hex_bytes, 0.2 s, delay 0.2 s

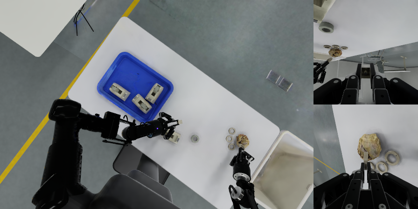R 451 909 -213, 37 73 58, -50 68 -54, 8. L 97 855 -62, 81 57 15, -19 1 98, 17. Camera 1003, 0 100 3, 100 0 0

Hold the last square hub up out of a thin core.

8008008008058097F9FFF7FE7FC801800800800DF3
